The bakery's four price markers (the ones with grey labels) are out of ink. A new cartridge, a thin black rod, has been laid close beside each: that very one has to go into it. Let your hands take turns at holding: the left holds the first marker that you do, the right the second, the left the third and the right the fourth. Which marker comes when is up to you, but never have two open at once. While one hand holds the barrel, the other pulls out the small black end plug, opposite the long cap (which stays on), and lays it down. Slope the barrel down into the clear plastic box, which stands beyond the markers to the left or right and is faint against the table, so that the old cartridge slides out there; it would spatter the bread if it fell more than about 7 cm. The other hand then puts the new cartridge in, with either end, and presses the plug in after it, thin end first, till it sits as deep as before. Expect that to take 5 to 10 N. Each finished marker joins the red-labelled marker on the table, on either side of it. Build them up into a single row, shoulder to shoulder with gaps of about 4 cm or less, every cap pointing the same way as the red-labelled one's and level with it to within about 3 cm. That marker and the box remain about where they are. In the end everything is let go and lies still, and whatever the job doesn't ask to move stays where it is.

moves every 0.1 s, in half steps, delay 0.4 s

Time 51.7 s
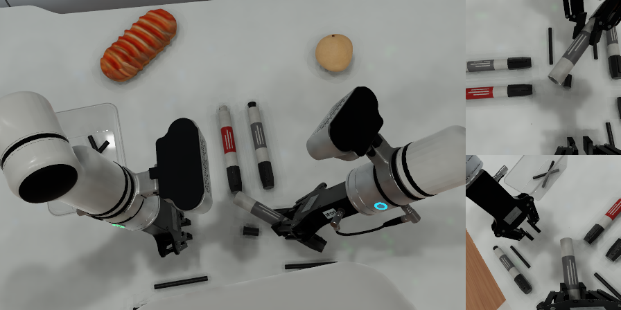C568 R518673296444583496549538578018e608586275 L486682297528596503512500401016e419579273

R561514497514486498490 L574504524499502502500
R543510499508494499490 L544502514
R548514498510490497490 L541502515e544512504
R561516497518480496490 L550506519499502502500e559514503
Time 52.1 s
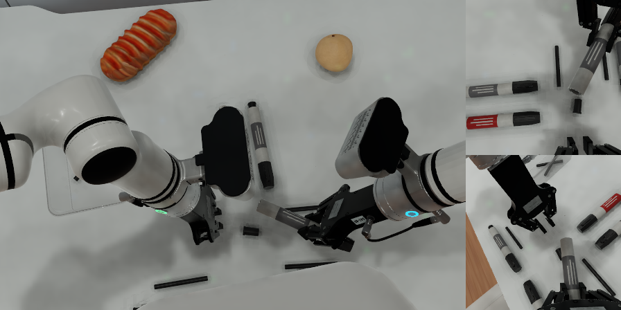C568 R527675295446584497541529587018e613584271 L497683301527596503511500401016e430581277

R561518497512488494490 L553502516
R556516498511488495490 L523500509
R552514500514486498490 L503500502
R552516496510490497490
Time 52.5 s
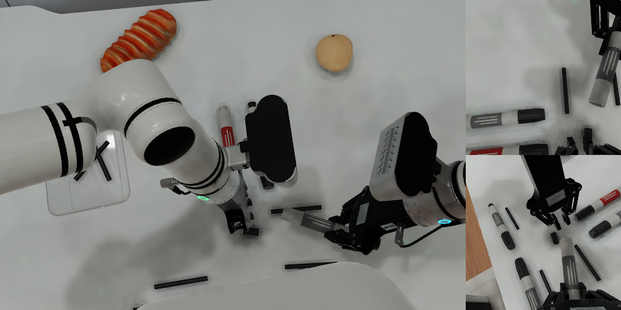C568 R536677295447585499530519593018e617583266 L508684304526597502510500400016e441583280

R542512496507492497490
R534510497507494497490
R530510497504496498490
R524508498504496498490
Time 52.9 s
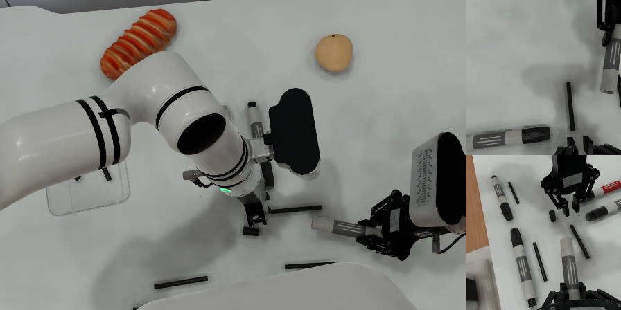C568 R545679295449586502520510597018e621581261 L512684306526597502509500400016e447584280

R521506498504496498490
R520506497504496498490
R520506500503498500490
R520506500503498500490
